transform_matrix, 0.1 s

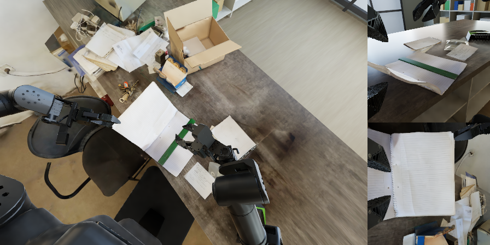R 380 88 192, 11 79 -60, 99 -14 -1, 41. L 269 346 166, 40 -78 -48, -21 43 -88, 68. Camera 251 -11 813, 26 17 -95, 53 -85 0
right matrix: 0.088 0.990 0.109 0.380 0.593 -0.140 0.793 0.088 0.801 -0.005 -0.599 0.192; gripper: 0.041
left matrix: -0.893 -0.211 0.398 0.269 -0.451 0.426 -0.784 0.346 -0.004 -0.880 -0.476 0.166; gripper: 0.068

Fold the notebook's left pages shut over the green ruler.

right matrix: 0.088 0.990 0.110 0.380 0.593 -0.141 0.793 0.102 0.801 -0.005 -0.599 0.192; gripper: 0.040
left matrix: -0.894 -0.211 0.396 0.266 -0.448 0.426 -0.786 0.321 -0.003 -0.880 -0.475 0.188; gripper: 0.067
